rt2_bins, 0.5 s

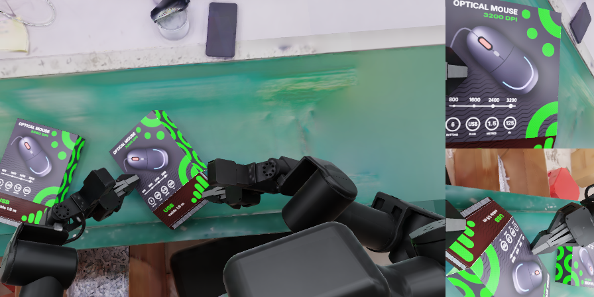R 233 60 129, 7 69 -72, 96 -24 -14, 0. L 320 230 73, 27 -66 -70, -93 -38 -1, 0. Camera 158 56 1080, 17 -5 -98, -29 -96 0

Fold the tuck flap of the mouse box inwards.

0 118 136 121 141 138 108 255 128 128 128 128 128 128 255
